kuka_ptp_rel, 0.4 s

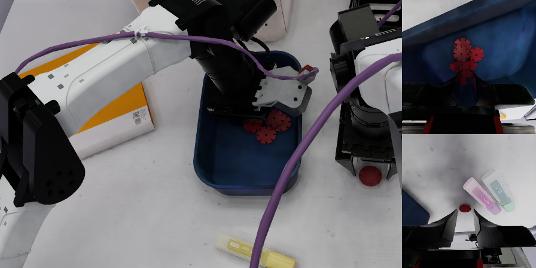R joints 16 104 64 -44 3 21, 291 -220 20, 11 -3 -99, -11 -99 2, 42. L joints -39 147 135 -72 14 64, 382 -20 20, -8 -24 -97, -97 24 2, 30. Camera 4 -194 689, 43 31 -85, 14 -95 -27

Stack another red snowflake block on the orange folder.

R: PTP_REL {A1 0.00, A2 -0.15, A3 0.97, A4 -1.10, A5 0.00, A6 -0.01}
R: GRIP(40.8)
L: PTP_REL {A1 0.03, A2 -2.17, A3 -0.16, A4 -0.72, A5 0.07, A6 -1.10}
L: GRIP(19.3)
